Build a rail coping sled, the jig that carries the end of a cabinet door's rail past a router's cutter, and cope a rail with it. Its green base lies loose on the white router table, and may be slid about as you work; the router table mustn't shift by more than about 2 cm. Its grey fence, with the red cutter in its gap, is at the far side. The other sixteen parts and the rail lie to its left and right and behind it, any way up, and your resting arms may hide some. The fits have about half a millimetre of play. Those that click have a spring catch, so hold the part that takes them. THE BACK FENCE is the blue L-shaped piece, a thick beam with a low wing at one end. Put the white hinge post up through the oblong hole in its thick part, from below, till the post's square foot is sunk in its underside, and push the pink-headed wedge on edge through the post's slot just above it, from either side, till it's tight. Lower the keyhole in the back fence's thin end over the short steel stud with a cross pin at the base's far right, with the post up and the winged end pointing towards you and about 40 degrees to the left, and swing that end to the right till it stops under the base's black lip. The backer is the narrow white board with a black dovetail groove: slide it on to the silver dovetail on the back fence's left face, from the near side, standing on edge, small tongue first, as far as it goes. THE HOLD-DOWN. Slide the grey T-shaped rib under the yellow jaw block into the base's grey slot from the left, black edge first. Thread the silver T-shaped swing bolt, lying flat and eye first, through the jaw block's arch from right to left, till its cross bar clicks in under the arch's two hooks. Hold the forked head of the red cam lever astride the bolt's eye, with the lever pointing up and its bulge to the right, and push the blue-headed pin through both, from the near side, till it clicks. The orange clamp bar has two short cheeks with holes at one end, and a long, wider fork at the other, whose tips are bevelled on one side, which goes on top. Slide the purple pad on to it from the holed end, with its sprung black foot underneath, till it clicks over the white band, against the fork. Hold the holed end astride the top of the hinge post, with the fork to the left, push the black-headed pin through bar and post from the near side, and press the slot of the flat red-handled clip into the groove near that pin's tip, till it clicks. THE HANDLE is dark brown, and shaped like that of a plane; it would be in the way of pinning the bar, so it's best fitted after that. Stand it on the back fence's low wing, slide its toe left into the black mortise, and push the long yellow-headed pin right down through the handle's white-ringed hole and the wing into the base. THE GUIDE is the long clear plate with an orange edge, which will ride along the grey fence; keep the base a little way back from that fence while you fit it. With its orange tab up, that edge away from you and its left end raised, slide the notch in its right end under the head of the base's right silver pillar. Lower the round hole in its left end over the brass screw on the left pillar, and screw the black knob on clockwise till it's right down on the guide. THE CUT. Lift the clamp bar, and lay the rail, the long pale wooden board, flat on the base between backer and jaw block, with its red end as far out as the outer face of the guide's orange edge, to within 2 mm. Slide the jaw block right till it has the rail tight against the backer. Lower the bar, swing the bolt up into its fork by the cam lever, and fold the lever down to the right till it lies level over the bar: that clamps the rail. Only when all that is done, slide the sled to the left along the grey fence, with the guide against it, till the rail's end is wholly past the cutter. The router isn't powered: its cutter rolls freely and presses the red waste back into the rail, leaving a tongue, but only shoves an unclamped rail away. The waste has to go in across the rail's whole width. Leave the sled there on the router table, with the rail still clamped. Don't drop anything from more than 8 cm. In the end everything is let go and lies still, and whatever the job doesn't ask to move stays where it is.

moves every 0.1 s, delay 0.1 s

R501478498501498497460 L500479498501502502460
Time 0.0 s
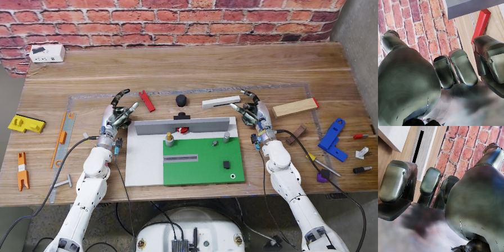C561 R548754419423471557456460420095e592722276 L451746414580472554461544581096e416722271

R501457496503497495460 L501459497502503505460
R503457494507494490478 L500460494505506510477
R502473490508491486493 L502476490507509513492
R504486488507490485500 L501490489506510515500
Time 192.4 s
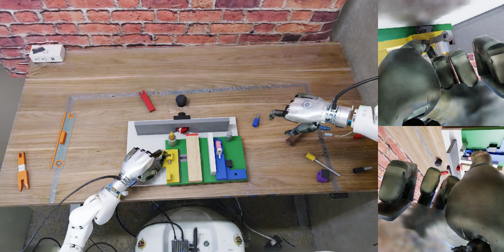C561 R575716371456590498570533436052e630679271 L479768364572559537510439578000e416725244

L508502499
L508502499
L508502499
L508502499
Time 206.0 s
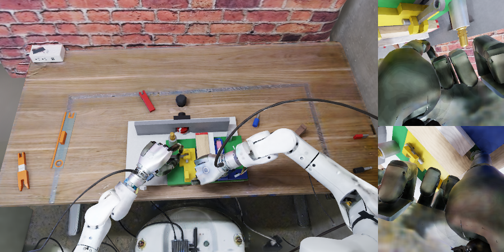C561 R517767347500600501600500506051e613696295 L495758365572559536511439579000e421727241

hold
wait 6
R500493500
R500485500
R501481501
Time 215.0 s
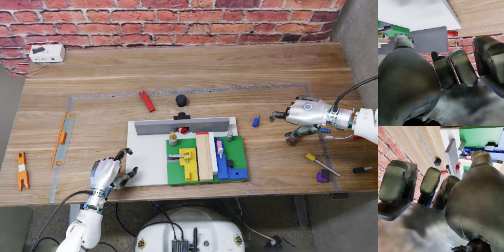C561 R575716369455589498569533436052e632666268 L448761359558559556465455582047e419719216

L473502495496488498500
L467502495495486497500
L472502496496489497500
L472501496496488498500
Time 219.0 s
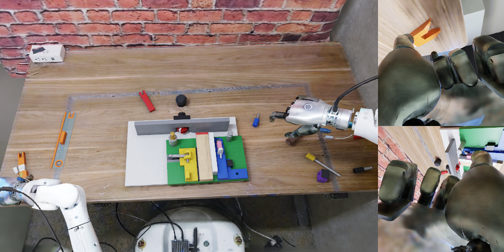C561 R575716369455589498569533436053e632666268 L351769345485586549404500472047e442732255

L496500500e516500512
L501504500
L500502499
hold
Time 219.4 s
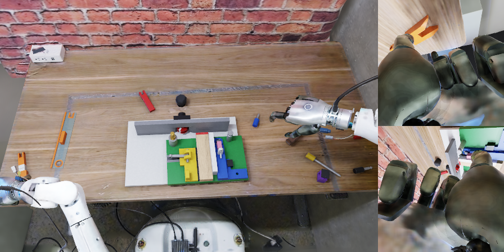C561 R575716369455589498569533436053e632666268 L349768344484586548405499470047e445732259

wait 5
L500503501
L499505503
L499507503
L499506503e507499508
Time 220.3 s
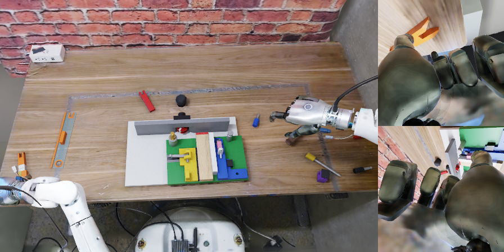C561 R575716369455589498569533436053e632666268 L349770345484586548405499470047e445732259

L499507503e508499508
L499507504
L498507503
L499506504
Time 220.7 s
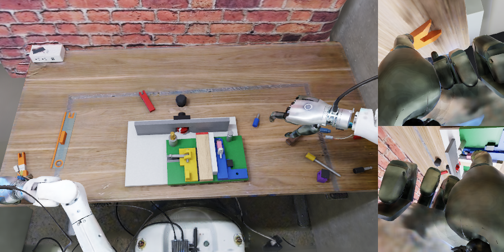C561 R575716369455589498569533436053e632666268 L349773346484586548405499470047e447732261

L499506503
L499506503
L499506503
L499506504
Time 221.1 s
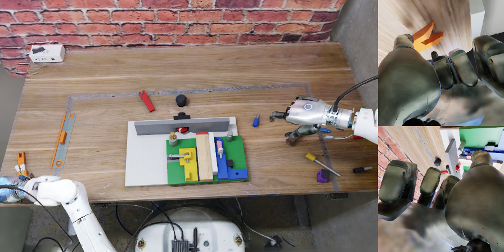C561 R575716369455589498569533436053e632666268 L348775348484586548405499470047e447731263

L499506504
L499506503
L499505502
L499505503
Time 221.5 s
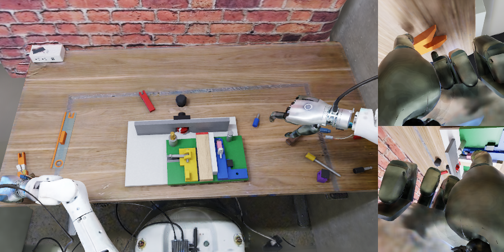C561 R575716369455589498569533436053e632666268 L348777349484586548405499470047e447731264

L499506504
L500504503
L500502501
L499502501
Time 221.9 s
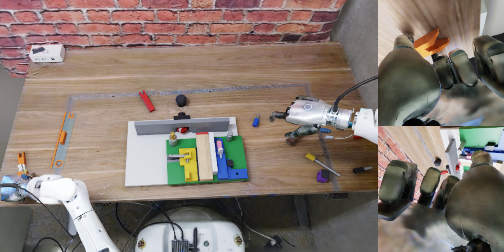C561 R575716369455589498569533436053e632666268 L348779350484586548405499470047e447731265

L499503501
L499502501
L500502501
L500500500
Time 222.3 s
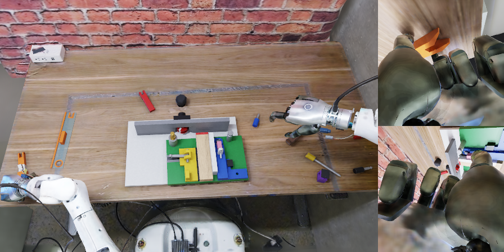C561 R575716369455589498569533436053e632666268 L347780350484586548405499470047e447731266

hold
hold
hold
L500500500500500500460
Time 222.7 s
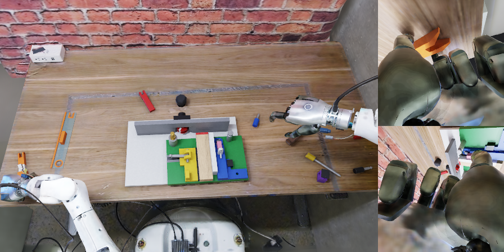C561 R575716369455589498569533436053e632666268 L347780351484586548405499470047e447731266

L500500500500500500460
L499500500500500500475
L499500500500500500476
L500500500500500500476
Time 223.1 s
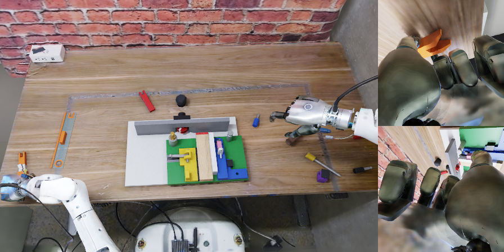C561 R575716369455589498569533436053e632667268 L347780351484586548405500470027e447731266

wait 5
R512507495498506502500
R524515490495511504500
R524516490495511504500
R524514490495511504500e495532478
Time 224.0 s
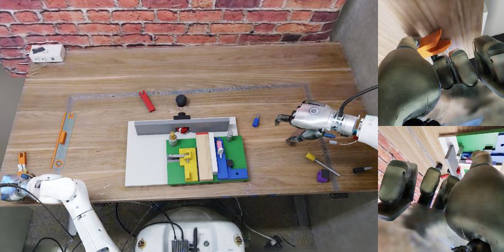C561 R580720367452588498562532428053e632672263 L347780351484586548405500470027e447731266

R527515489495513505500e494533475
R522512491496511505500
R523511491496511505500
R528515489495513505500
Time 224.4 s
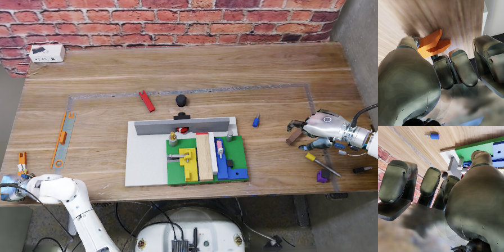C561 R590726363447585500548530418053e631681254 L347780351484586548405500470027e447731266

R525517489494511504500
R525515489494511504500
R528516489494513505500
R525516489495511504500
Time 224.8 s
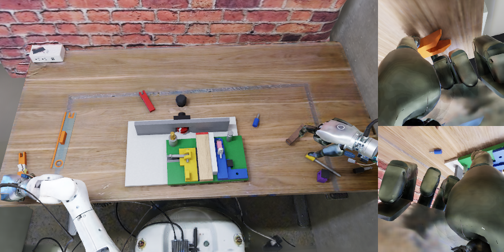C561 R600732360442581502532525409053e630684247 L347780351484586548405500470027e447731266

R524516489495511504500
R527516488494513505500
R525516489495511504500
R525516489495511504500
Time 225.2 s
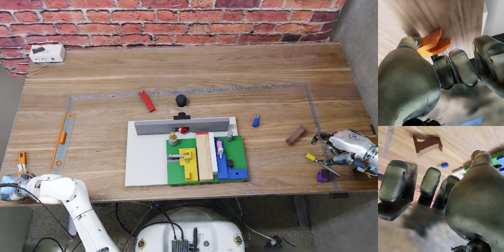C561 R610739355438578506515519403053e628687240 L347780351484586548405500470027e447731266

R528516488494513505500
R525516488494512504500
R524516489495511504500
R527517488494512505500
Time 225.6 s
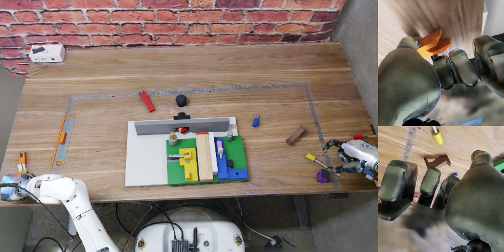C561 R620745352435575510499512401053e627688235 L347780351484586548405500470027e447731266

R525516489494511504500
R522519490495510503500e494508494
R521523490496510504500e494510496
R522525491496510504500
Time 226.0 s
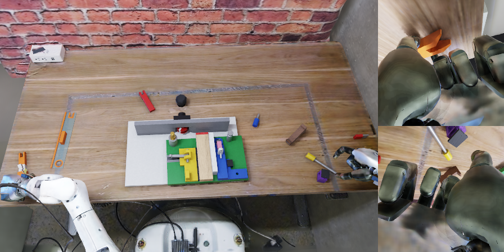C561 R630752348433573515483504401053e626690233 L347780351484586548405500470027e447731266

R512515495497506502500
R504514499
R500517501
R500519500
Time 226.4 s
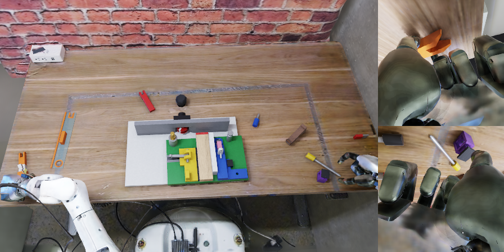C561 R635759346432572517476501403053e625692233 L347780351484586548405500470027e447731266

R500515500
R500511500
R500509500
R499508501
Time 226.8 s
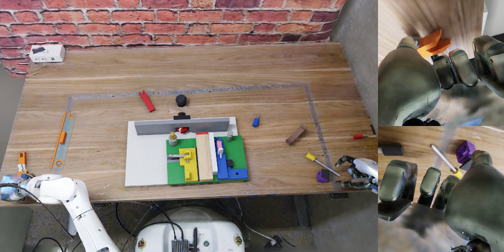C561 R635764346432572517476501403053e624694235 L347780351484586548405500470027e447731266

R499508501
R499508500500501501500
R500508500
R500506500
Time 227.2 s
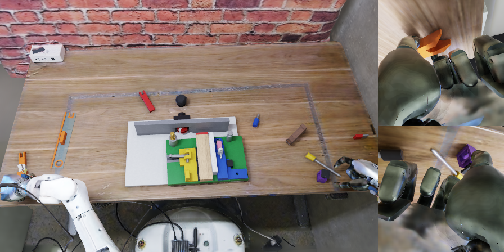C561 R635767346432571517476500403053e624695236 L347780351484586548405500470027e447731266

R500502501
hold
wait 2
R492507503
R486513505
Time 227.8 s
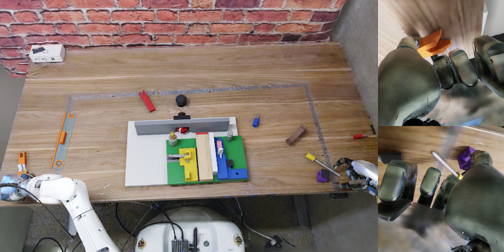C561 R635769346432571518475500403053e623696237 L347780351484586548405500470027e447731266

R483514505
R486510505
R490508504
R492507503
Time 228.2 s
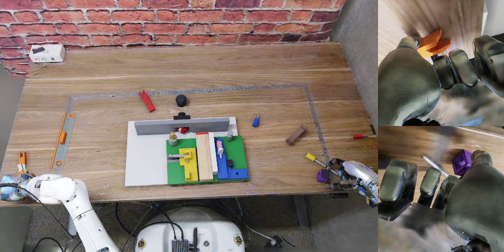C561 R630774348432571517475500403053e622698237 L347780351484586548405500470027e447731266

R493506502
R494504502501500501500
R494504502
R494506502
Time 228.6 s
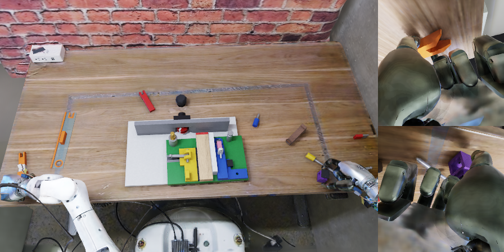C561 R627776348432571518476501403053e621700237 L347780351484586548405500470027e447731266

R495506502
R497503502500500500460
R499500501500500500460
R499500500500500500473
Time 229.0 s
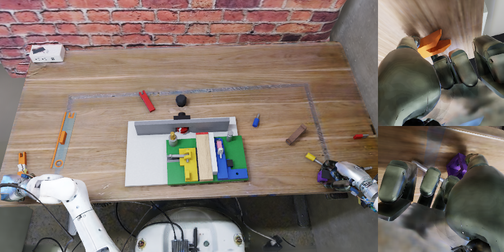C561 R626777349431571518476501403031e620701237 L347780351484586548405500470027e447731266

R499500500500500500474
R500500500500500500474
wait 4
L500478500
L500455499
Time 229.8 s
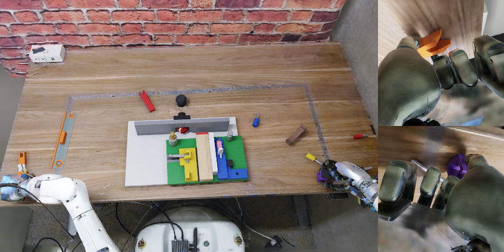C561 R625777349431571518476501403031e620701237 L348779350485587548405500470027e447731266

L497462502
L499485504
hold
hold
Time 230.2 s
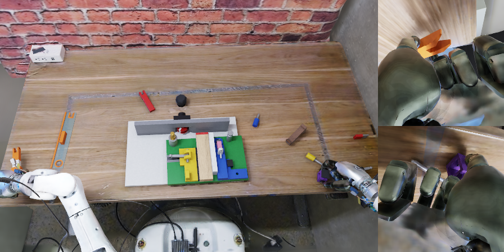C561 R625777349431571518476501403031e620701237 L347768351484586548405500470027e444731265

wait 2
L501499505501501500490e499500501
L503494518503505500490e495499502
L506484537506510500490e489498505
L510473555509515500490e484497508
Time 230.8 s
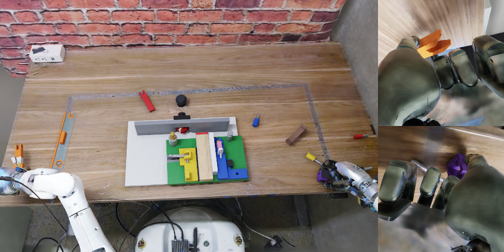C561 R625777349431571518476501403031e620701237 L349768355488585551403502475027e443731266

L517461569511519501490e479495511
L524450577513522501490e475494512
L534441580515525502490e473492513
L543432578517527502490e472490513
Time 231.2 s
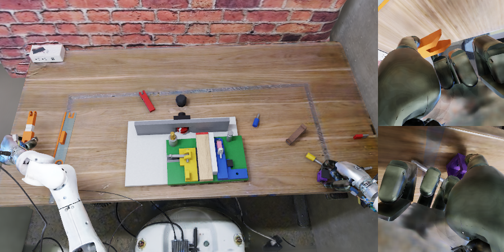C561 R625777349431571518476501403031e620701237 L357753384506575566400505504027e434729269

L552425571518528502490e471489513
L557418561518528503490e470487513
L562417549518528503490e470485512
L564418537518527503490e471484511
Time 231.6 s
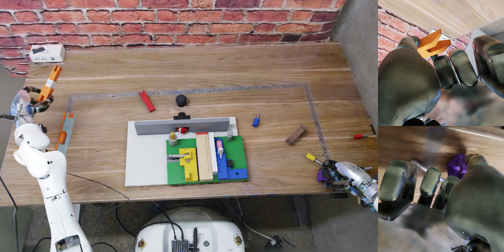C561 R625777349431571518476501403031e620701237 L379725412534557574410498543027e423724273

L562423524516525503490e474484510
L557430514515522503490e477484510
L551439506513519502490e480485508
L541450500510515501490e483487506
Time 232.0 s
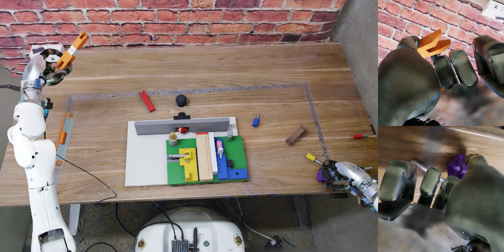C561 R625777349431571518476501403031e620701237 L405696422559542569430483569027e413719276

L530463497508511501490e488490504
L517476498505507501490e493494503
L506490499502503501490e497497502
L501496500
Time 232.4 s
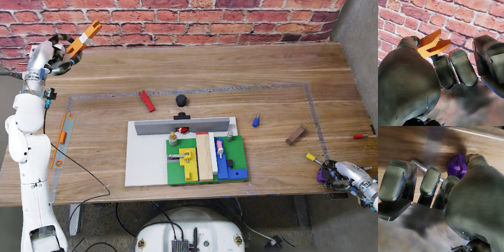C561 R625777349431571518476501403031e620701237 L415683421568537564441476577027e408715278

hold
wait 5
L510507499499502498490e502502498
L539530492497508494490e506509490
L576561479493516488490e512517477
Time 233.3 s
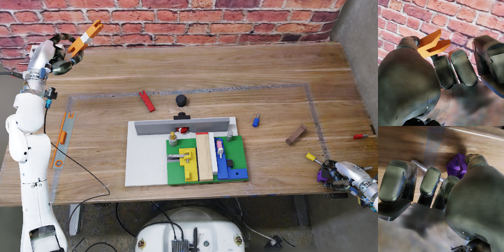C561 R625777349431571518476501403031e620701237 L419684421570535562442477578027e409716276

L607587461489522481490e518523465
L621595441486524474490e522525455
L575564458490514483490e515516469
L572558447489512480490e516514464
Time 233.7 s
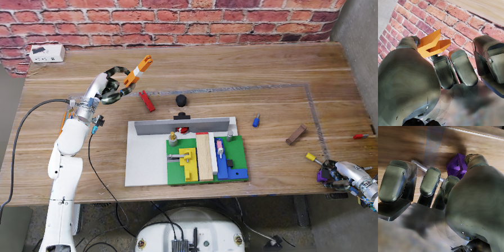C561 R625777349431571518476501403031e620701237 L458712407591519536463500593027e416723264

L584550427487513468490e521515452
L596563408480514462490e527514439
L574553414478507463490e525508440
L552537428480502468490e521503447
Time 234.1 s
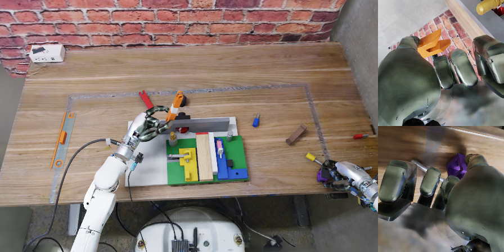C561 R625777349431571518476501403031e620701237 L489730381595479522485528595027e424728248

L536527445484500476490e517500458
L520517466489500485490e511499474
L508509485495500494490e505499488
L502503496
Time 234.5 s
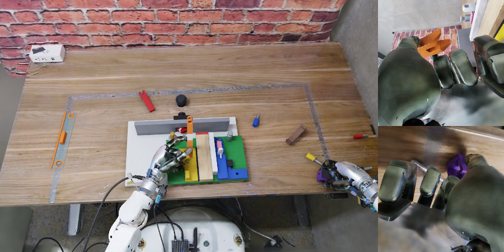C561 R625777349431571518476501403031e620701237 L502739363586456527497547588027e430729234

hold
hold
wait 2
R500492500
R500485500
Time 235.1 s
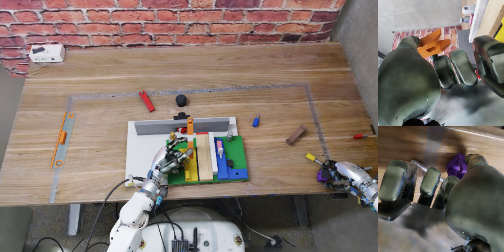C561 R625777349431570518476501403031e620701237 L503739362586456527497548588027e430729233

R501480501
R501480501
R500480500
R500480500
